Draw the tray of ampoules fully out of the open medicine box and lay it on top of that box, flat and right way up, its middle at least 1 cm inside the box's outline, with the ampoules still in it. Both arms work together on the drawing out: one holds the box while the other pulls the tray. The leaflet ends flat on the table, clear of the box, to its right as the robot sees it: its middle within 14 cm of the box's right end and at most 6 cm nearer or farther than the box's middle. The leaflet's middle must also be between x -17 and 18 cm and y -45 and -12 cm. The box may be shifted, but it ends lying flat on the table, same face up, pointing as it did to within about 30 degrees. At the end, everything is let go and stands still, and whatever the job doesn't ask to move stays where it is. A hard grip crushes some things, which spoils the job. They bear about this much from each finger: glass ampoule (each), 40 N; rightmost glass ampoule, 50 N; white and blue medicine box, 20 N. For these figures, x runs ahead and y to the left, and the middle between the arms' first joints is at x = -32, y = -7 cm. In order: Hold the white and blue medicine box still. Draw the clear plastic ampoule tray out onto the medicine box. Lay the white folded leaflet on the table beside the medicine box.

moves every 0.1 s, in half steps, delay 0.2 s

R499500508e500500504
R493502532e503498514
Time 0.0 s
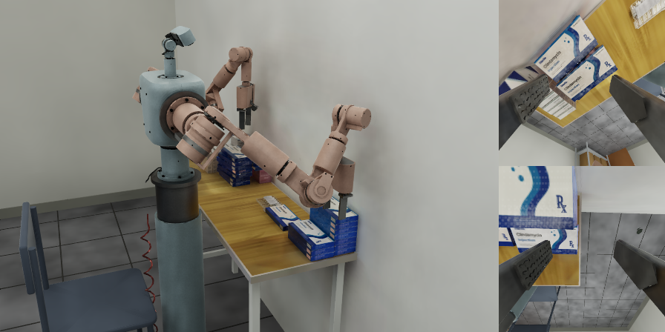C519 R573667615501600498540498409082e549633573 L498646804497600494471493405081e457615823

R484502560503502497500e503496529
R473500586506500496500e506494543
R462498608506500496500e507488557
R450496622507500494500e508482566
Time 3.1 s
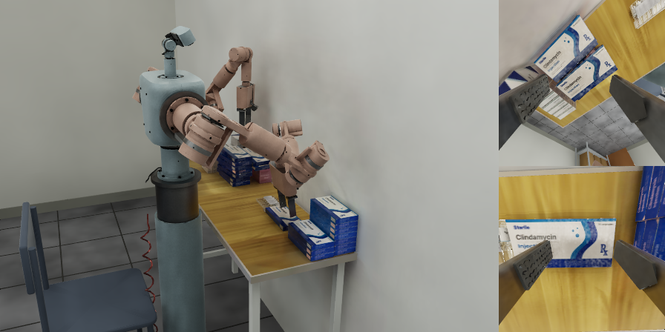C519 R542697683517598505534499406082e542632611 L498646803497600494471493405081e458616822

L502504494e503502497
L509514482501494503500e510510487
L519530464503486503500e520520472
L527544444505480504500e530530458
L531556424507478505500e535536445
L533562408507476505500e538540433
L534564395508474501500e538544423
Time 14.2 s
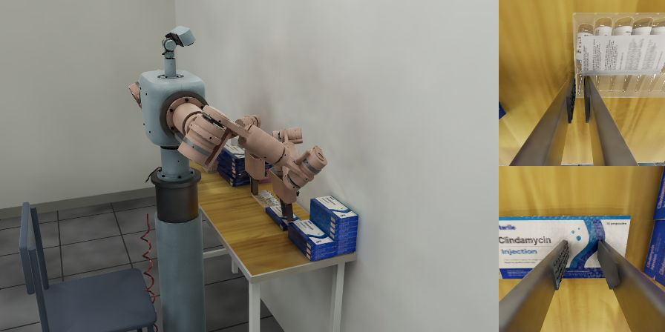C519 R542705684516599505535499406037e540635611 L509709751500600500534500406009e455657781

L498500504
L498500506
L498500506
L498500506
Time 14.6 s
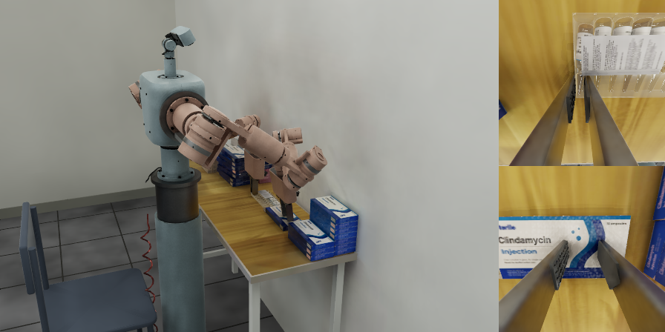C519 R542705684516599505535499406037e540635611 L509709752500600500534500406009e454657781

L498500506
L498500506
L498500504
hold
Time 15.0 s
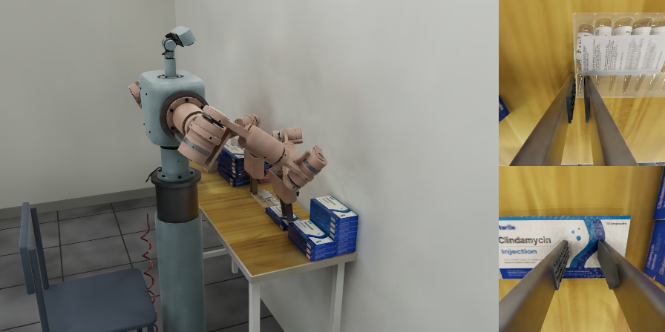C519 R542705684516599505535499406037e540635611 L508709753500600500534500406009e454657782

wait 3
R501494498 L500488500
R501488498 L500476500
R500490500 L500480500
R501494498500500500463 L502486501
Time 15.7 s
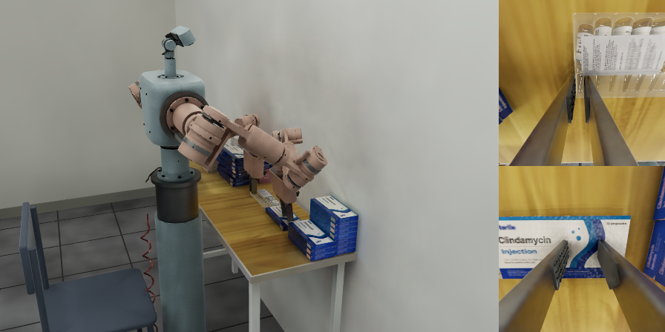C519 R542705683516599505535499406037e540635611 L507708753500600500534500406009e454657782

R502494496500500500463 L500488500
R502494496500500500487 L501488498
R501496498 L501488498
R501496498 L503490499
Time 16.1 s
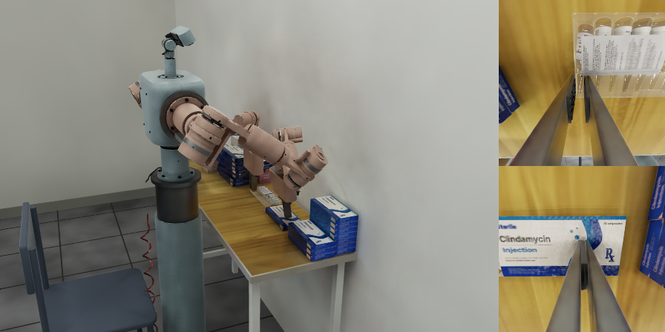C519 R542704683516599505535499406000e541635611 L507705753500600500534500406009e455656782

R503496499 L502492501
L500492500
R501498498 L500494500
L501494498
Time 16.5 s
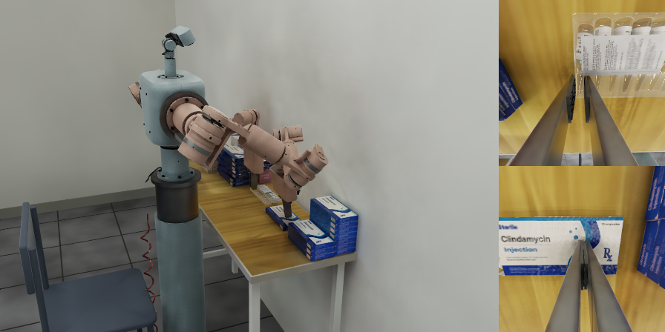C519 R542703682516599505535499406000e541634610 L507703753500600500534500406009e456656782

R501498498 L501494498
R501496498 L500494500
L500494500
L503494499
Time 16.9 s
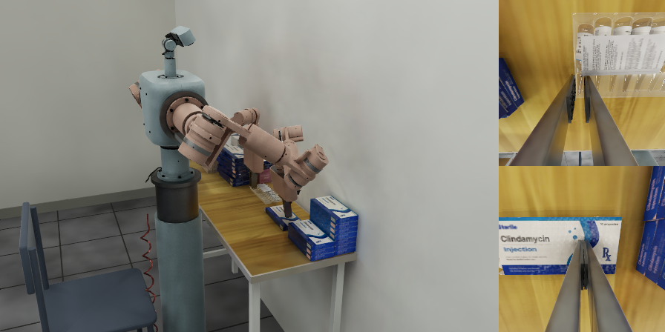C519 R542702682516599505535499406000e541634610 L507702753500600500534500406009e456655782

R501498498 L503494499
L500494500
R501498498 L500494500
R501498498 L500494500
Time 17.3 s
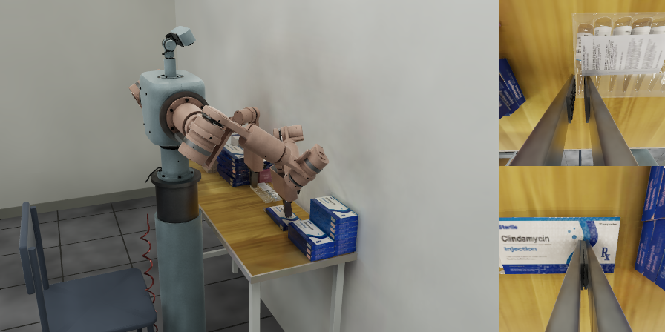C519 R542702682516599505535499406000e541634610 L508701753500600500534500406009e457655782

R501496498 L500494500
L500496500
L503496499
hold
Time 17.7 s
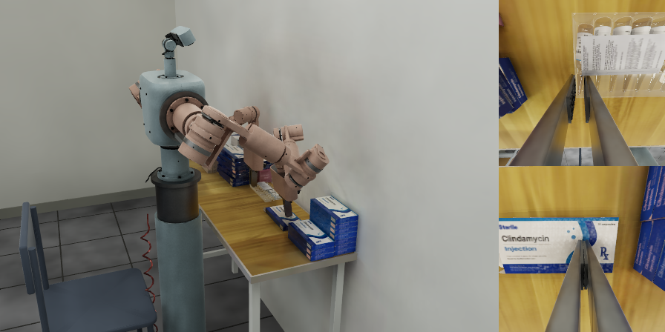C519 R542702681516599505535499406000e542634610 L507700753500600500534500406009e457655782

Le501496509
Le500498511
hold
hold
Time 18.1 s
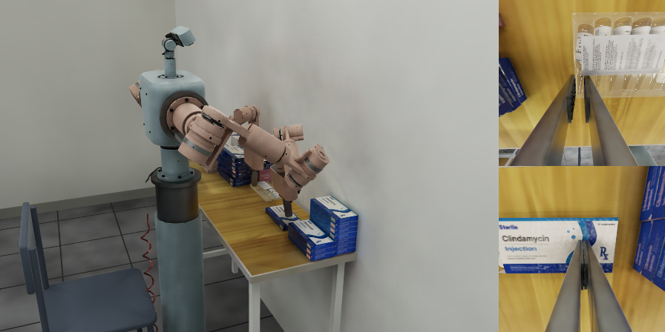C519 R542702681516599505535499406000e542634610 L508700753500600500535500406009e457654782

hold
R505500489496500498500 L500500494
R509498478 L503500486
R511498474494500498500 L506500485
R511500472493500497500 L507500483
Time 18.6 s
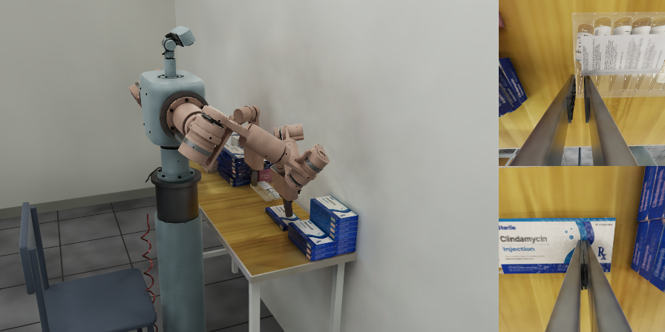C519 R543701680517599504535498406000e542633609 L508700752500600500534500406009e458654782

R511500472494500498500 L507500483
R509500471494500498500 L505500483
R509502471494500498500 L504500484
R509500473494500498500 L507500483
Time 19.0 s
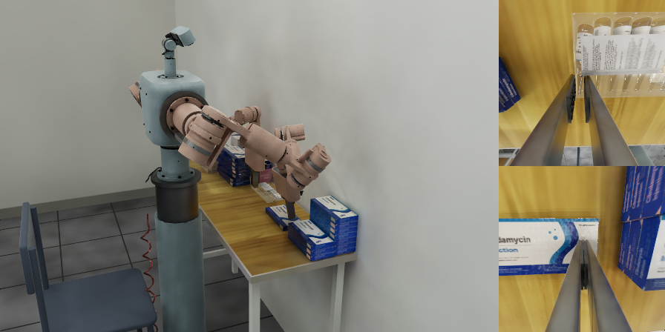C519 R545701674518598499534493406000e543633607 L509700749500600500534500406009e459654779

R511500472493500497500 L507500483
R511500472493500497500 L505500483
R509502473494500498500 L505500483501502498500
R508504475494500498500 L507500483
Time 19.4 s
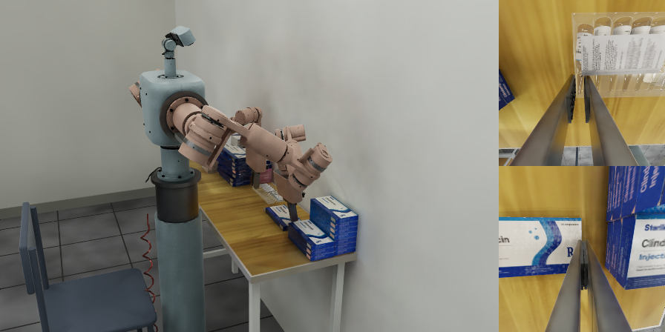C519 R547701668520598495534488407000e544632605 L510700746500600500534500406009e460653777

R506514485 L506500485
R502522494 L506500485
R500526500 L505500483
R499528502 L505500483e509492499
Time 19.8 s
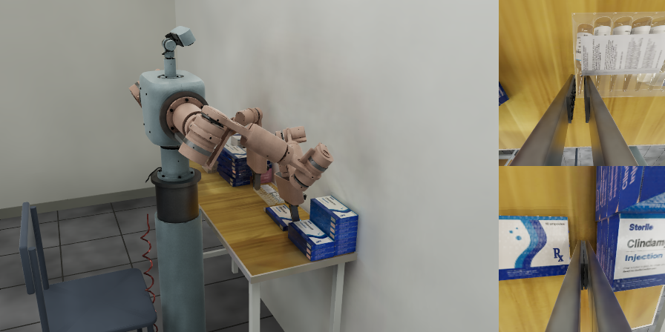C519 R549703665521597492534485407000e545633604 L511700743501600500534500406009e462652775

R496520509502500501500 L507500483e509490499
R493510517504500502500 L506500485
R490504524506500502500 L506502485
R489502526506500502500 L507500483
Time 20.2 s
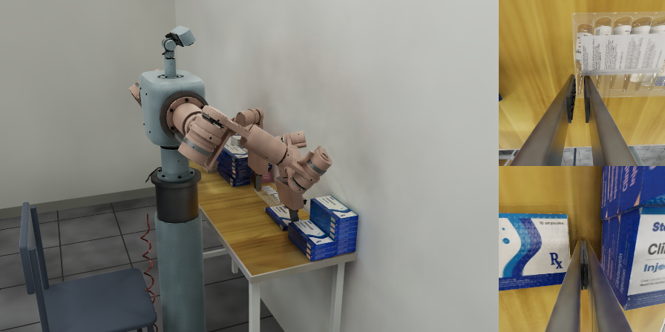C519 R548707666521598493534486407000e543634604 L513700739501600500534500406009e463651774

R489500528506498502500 L507500483
R489500528506498502500 L505500483
R489502528506500500500 L505500483
R489502528 L504500484
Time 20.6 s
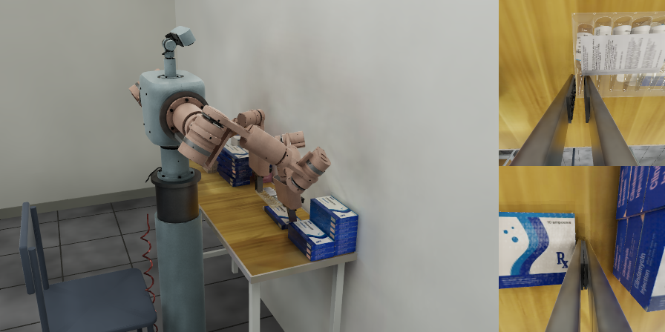C519 R546707672519598497535491407000e542635606 L514700736501600500534500406009e464651771

R489500528506500502500 L506500485500502500500
R488500530506500502500 L507500483
R491500529506500502500 L507500483
R488500530506500502500 L505500483
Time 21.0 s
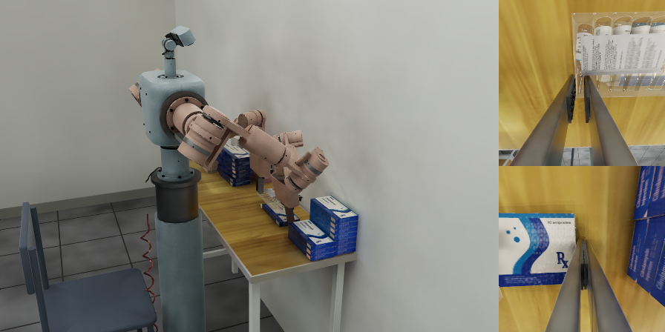C519 R544708677519598501534494406000e541636608 L515700733501600500533500406009e465650769

R489500528506500502500 L505500483
R489500528506498502500 L507500483e510490497
R496492509502484501500 L506500485e509490499
R503486488500470500500 L506500485
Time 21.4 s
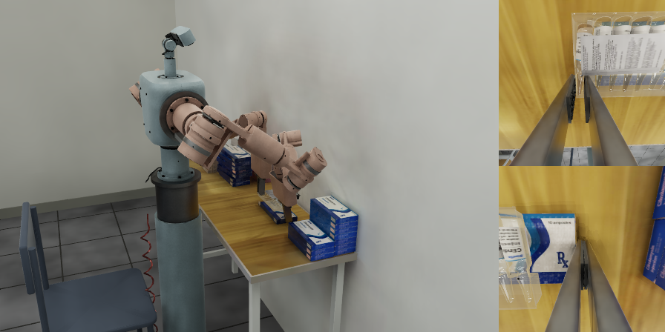C519 R542707683517598505535499406000e540636609 L516700729501600500533500406009e467649767

R507484483498466499500 L507500483
R509484484498466499500 L506502481
R506482490500464500500 L503506486
R505484493498466499500 L504508491
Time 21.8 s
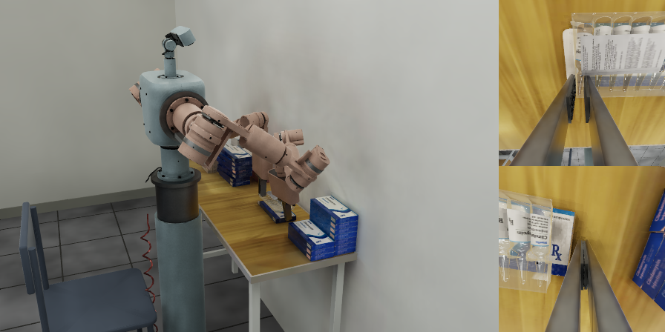C519 R542705681515599508556498417000e543633607 L517700726501600500533500406009e468647765

R503484497498466499500 L502514494
R501484498498464499500 L501516498
R503484499498466499500 L500516500
R501484498498466499500 L500514500
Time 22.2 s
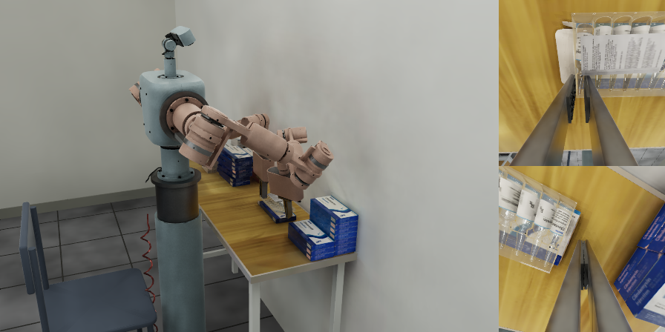C519 R543701680513599510576497436000e546630604 L518702725501600500533500406009e468647764

R501484498500466500500 L498508499500502500511
R503486499499466502500 L498502499500502500511
R503486499497466501500 L499500502500500500505
R502484501498466499500
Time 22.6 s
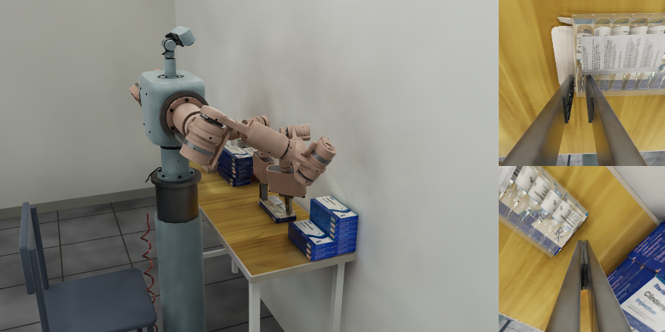C519 R542698680510599513591497458000e549626602 L518704725501600500532500405019e468648764

R502488501500474500500 L500492500
R501492498500484500500 L500484500
R501494498498488499500 L498484499
R500496500500490500500 L500484500
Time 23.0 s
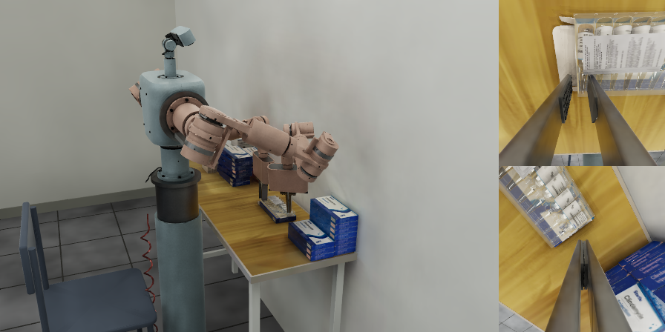C519 R543696680507599513597496476000e550623601 L518703725501600501532500405019e468648764

R500496500500490500500 L500484500
R500496500500490500500 L500486500
R500496500500494500500 L500490500
R500498500500494500500 L502490501
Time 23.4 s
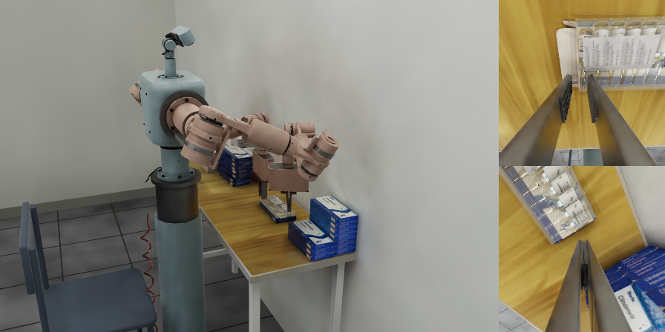C519 R543695680506599513599496484000e551622601 L518700725501600501532500405019e469647764

R500498500500492500500 L502490501
R500498500500494500500 L500490500
R500498500500496500500 L500492500
R500498500498496499500 L500492500
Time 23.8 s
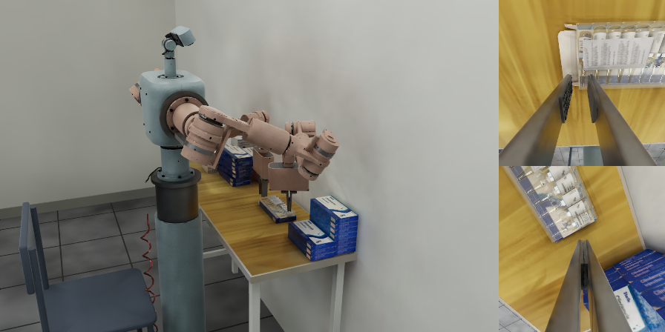C519 R543694680506599514599496489000e551622600 L518698725501600501532500405019e469646764

R500498500498494499500 L500492500
L500492500
R500498500500496500500 L500494500e507492509
L500494500e506492511
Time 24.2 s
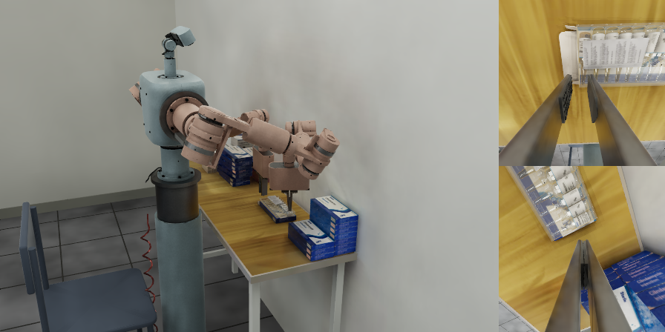C519 R543694680506599513600496491000e551621601 L518697725501600501532500405019e470645764

R500498500500496500500 L502494501
L502496501
R500500500500496500500 L500496500
R500500500 L500494500
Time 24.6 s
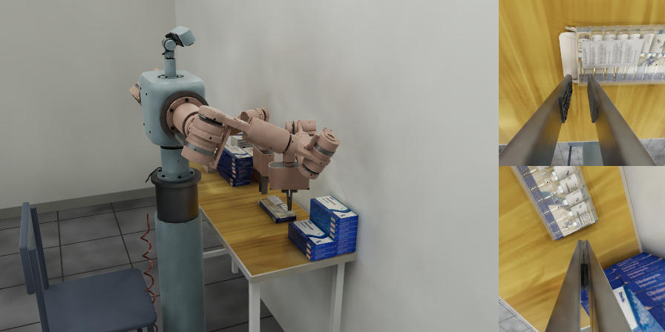C519 R543694680505599513600496494000e551621601 L518696725501600500532500405019e471644765

R500498500500496500500 L499494502
L499494502
R500498500500498500500 L500494500
R500498500500496500500 L500496500
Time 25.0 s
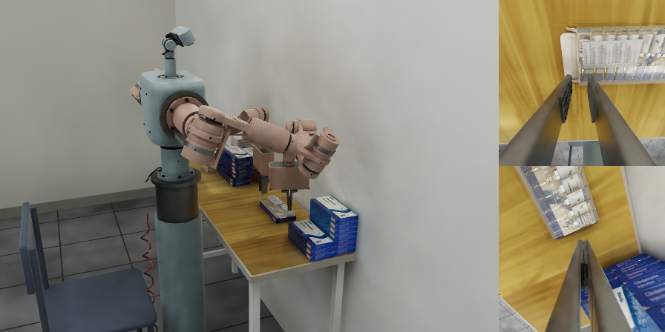C519 R543693680505599513600496497000e551620601 L518695725501600501532500405019e471644765

hold
hold
hold
hold
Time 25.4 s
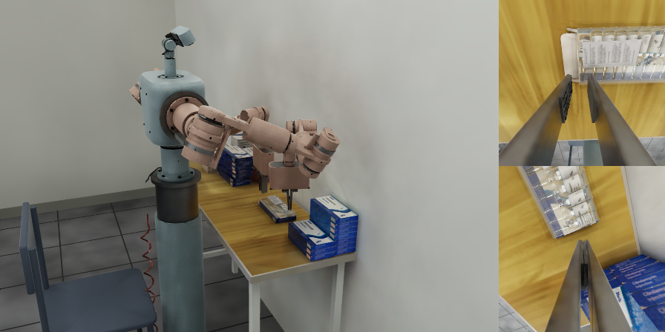C519 R543693680505599513600496499000e551620601 L518694725501600501532500405019e471644765

hold
R498500510500496500540 L495498511
R494502521500494500540 L491498522
R493500517500496500531 L495500517
R492500519500496500510 L495500517
R493500523500494500500 L490500524
